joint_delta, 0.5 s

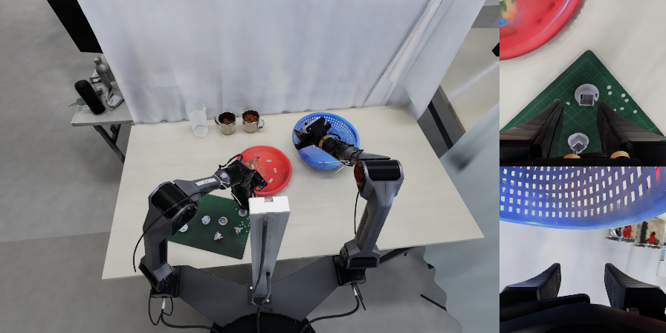R joints -3 113 -60 -52 -35 25, 513 -219 160, 82 41 -39, -50 85 -16, 49. L joints -47 112 -71 -1 54 16, 246 36 63, 0 -1 -100, -88 -48 1, 36. Camera -161 35 972, 53 -3 -85, -6 -100 0

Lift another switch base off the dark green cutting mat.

R509491504507477481501 L486490524500497511501
